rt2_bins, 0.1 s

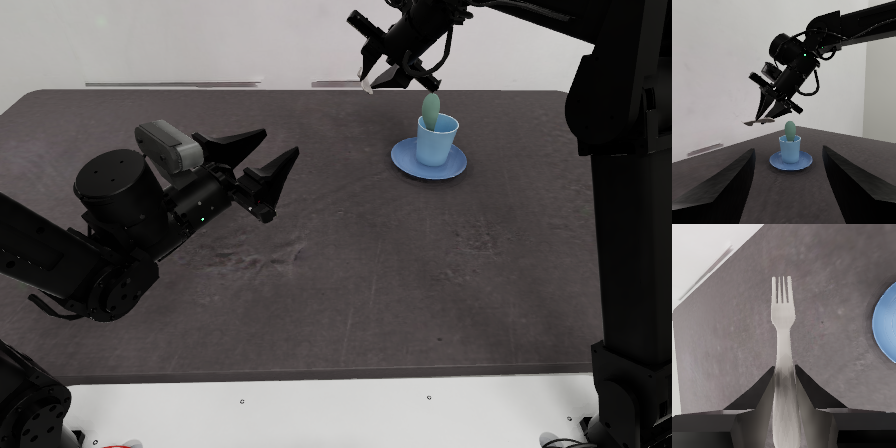R 505 -65 183, 47 44 -76, -17 -81 -57, 17. L 282 75 194, 68 -71 18, -72 -70 -1, 58. Camera -157 16 470, 73 -4 -68, -3 -100 2

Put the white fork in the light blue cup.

0 130 119 138 143 141 110 247 128 128 128 128 128 128 86
